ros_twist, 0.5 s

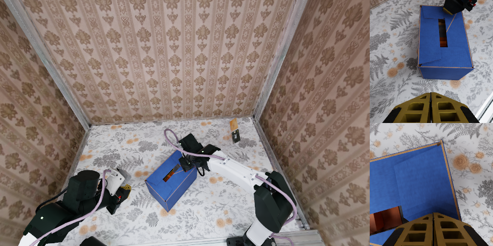R 336 -61 157, 44 27 -86, 51 -86 -1, 0. L 178 167 262, 53 -53 -66, -70 -71 0, 0. Camera -89 -35 896, 67 -4 -74, -7 -100 -1

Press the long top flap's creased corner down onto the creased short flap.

right_twist: {linear: {x: 0.002, y: 0.005, z: 0.016}, angular: {x: 0.01, y: -0.01, z: 0.00}}
right_gripper: {position: 0.060}
left_twist: {linear: {x: 0.000, y: 0.000, z: 0.000}, angular: {x: 0.00, y: 0.00, z: 0.00}}
left_gripper: {position: 0.060}
